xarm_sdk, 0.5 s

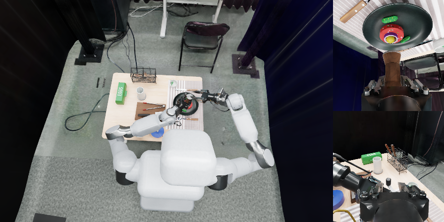R 523 -131 261, 35 80 -48, 92 -40 0, 39. L 538 -125 164, 71 -51 -49, 58 82 -1, 38. Camera -21 28 1351, 35 1 -94, 5 -100 1
right.set_servo_cartesian([523.0, -131.1, 261.4, -179.8, -61.2, 66.3])
right.set_gripper_position(374)
left.set_servo_cartesian([538.4, -124.9, 164.4, -179.3, 60.8, 145.3])
left.set_gripper_position(371)

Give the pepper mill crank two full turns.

right.set_servo_cartesian([530.9, -103.9, 238.6, -179.5, -61.5, 66.3])
right.set_gripper_position(387)
left.set_servo_cartesian([538.4, -125.0, 164.5, -179.3, 60.8, 145.2])
left.set_gripper_position(0)
